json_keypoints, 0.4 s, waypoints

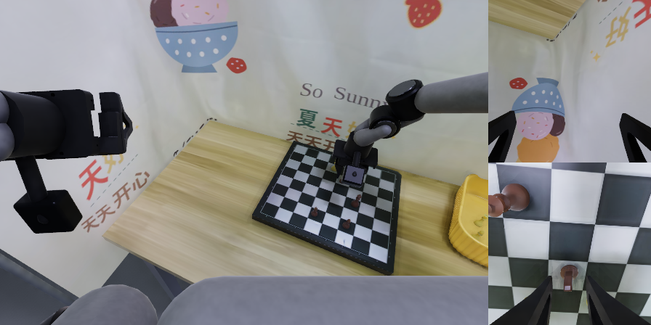R 500 -218 46, 0 0 -100, 37 93 0, 30. L 322 263 343, 78 0 -62, -4 100 -4, 89. Base. Camera 61 60 542, 70 0 -71, 0 -100 0
{"right": {"points": [500.1, -217.5, 165.8, 490.4, -240.9, 46.0, 508.7, -194.8, 45.7]}, "left": {"points": [228.3, 262.4, 417.4, 320.4, 317.2, 340.6, 324.5, 208.4, 345.2]}, "base": [0.0, 0.0, 0.000]}

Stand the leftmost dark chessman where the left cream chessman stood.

{"right": {"points": [478.2, -196.2, 200.5, 468.5, -221.5, 80.7, 487.3, -172.6, 80.4]}}
